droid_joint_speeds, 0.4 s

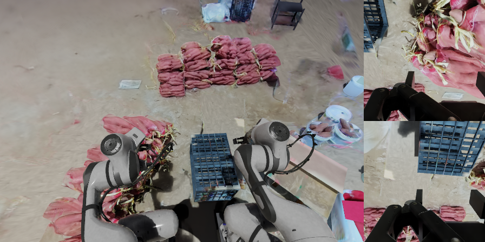R joints -2 -61 -5 -162 -4 127 -9, 349 -271 732, 44 -2 -90, -4 100 -4, 71. L joints 4 -62 8 -161 3 125 7, 343 283 740, 45 -1 -90, 0 100 -1, 89. Camera -93 77 1508, 61 -3 -79, -7 -100 -1

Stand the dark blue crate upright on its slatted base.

[-0.10, 0.96, 0.96, 0.28, -0.50, 0.12, 0.52, 0.20, 0.00, 0.00, 0.00, 0.00, 0.00, 0.00, 0.00, 0.00]
